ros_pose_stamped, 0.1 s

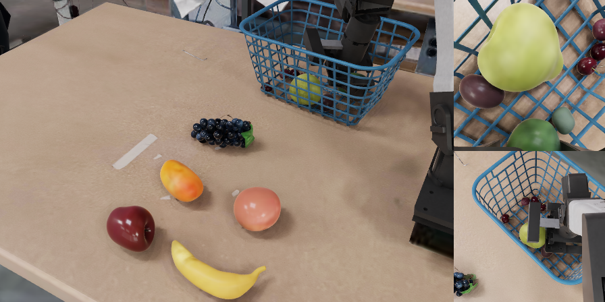R 250 -326 33, 24 -13 -96, 56 -79 25, 74. Camera 20 642 605, 40 -67 -63, -86 -50 -1
pose: {position: {x: 0.2498, y: -0.3262, z: 0.0331}, orientation: {x: 0.941, y: 0.309, z: 0.096, w: 0.100}}
gripper: {position: 0.0736}

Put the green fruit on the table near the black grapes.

pose: {position: {x: 0.2599, y: -0.3281, z: 0.0377}, orientation: {x: 0.938, y: 0.315, z: 0.100, w: 0.109}}
gripper: {position: 0.0732}
